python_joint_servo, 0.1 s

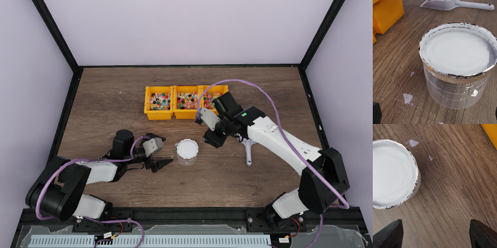R joints 35 84 66 -43 -11 -23, 276 -73 140, 26 41 -87, 86 -50 3, 52. L joints -22 81 16 34 43 25, 244 88 75, 33 -86 -39, -94 -34 -5, 87. Camera -169 5 945, 52 0 -85, 0 -100 -1
right.servo_j([0.602, 1.470, 1.145, -0.749, -0.190, -0.402])
right.gripper.move(0.052)
left.servo_j([-0.388, 1.419, 0.287, 0.596, 0.747, 0.436])
left.gripper.move(0.087)

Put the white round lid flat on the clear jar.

right.servo_j([0.599, 1.437, 1.120, -0.775, -0.218, -0.409])
left.servo_j([-0.308, 1.271, 0.310, 0.275, 0.884, 0.555])
left.gripper.move(0.088)
